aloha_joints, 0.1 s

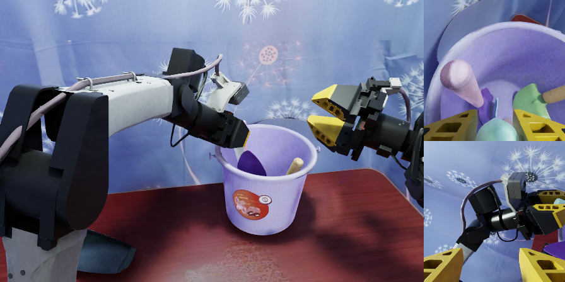R joints -10 61 30 44 -60 83, 306 -169 310, 63 76 13, 32 -11 -94, 45. L joints -28 114 99 -29 33 13, 432 -67 196, 29 -75 -59, -86 -48 20, 27. Camera -163 88 563, 84 -14 -53, -17 -99 0
[-0.487, 1.995, 1.725, -0.504, 0.570, 0.234, 0.29, -0.177, 1.057, 0.528, 0.769, -1.039, 1.449, 0.48]

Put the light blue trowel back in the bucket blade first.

[-0.486, 1.987, 1.714, -0.496, 0.589, 0.223, 0.44, -0.177, 1.057, 0.528, 0.769, -1.039, 1.449, 0.48]
